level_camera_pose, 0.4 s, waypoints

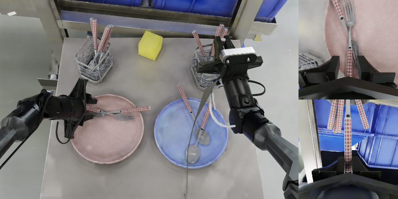R 210 650 490, -14 3 99, -99 0 -14, 10. L -141 821 373, 38 84 38, -24 49 -84, 32. Camera 860, 3 90 44, 100 -3 0
R552663372486503599401500486010 L465705343538584538476549416032

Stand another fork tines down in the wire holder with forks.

R551667372484504599401500484032 L465706343539584538475550417028
